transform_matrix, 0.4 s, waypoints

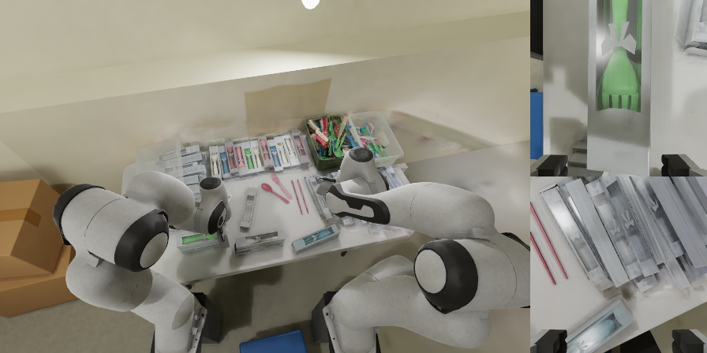R 347 -294 197, -1 -1 -100, -26 -97 1, 69. L 275 153 95, -18 -4 -98, 96 19 -19, 62. Camera -164 -18 1148, 55 1 -84, -1 -100 -2
right matrix: 0.966 -0.258 -0.008 0.347 -0.258 -0.966 -0.011 -0.294 -0.005 0.013 -1.000 0.197; gripper: 0.069
left matrix: -0.194 0.964 -0.182 0.275 0.981 0.190 -0.040 0.153 -0.004 -0.186 -0.982 0.095; gripper: 0.062

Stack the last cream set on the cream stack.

right matrix: 0.969 -0.248 -0.006 0.347 -0.248 -0.969 -0.008 -0.294 -0.004 0.010 -1.000 0.198; gripper: 0.070
left matrix: 0.139 0.976 -0.165 0.353 0.990 -0.138 0.020 0.171 -0.004 -0.166 -0.986 0.157
